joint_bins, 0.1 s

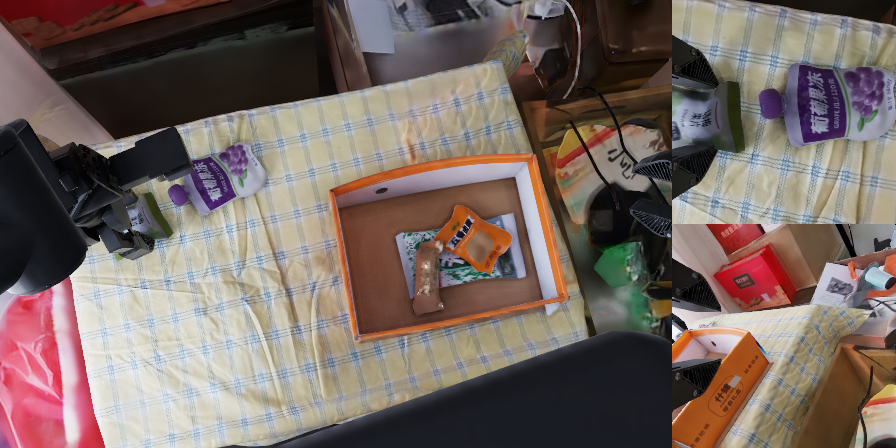R joints 68 -67 -23 -103 -160 33 0, 260 -338 145, 55 59 -59, -74 0 -68, 45. L joints -55 47 -91 -96 16 52 -36, 385 231 14, 2 -10 -99, -98 -18 0, 53. Camera 154 28 935, 18 -4 -98, -23 -97 0

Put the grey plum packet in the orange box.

128 128 128 128 128 128 128 104 124 132 129 119 129 134 125 119
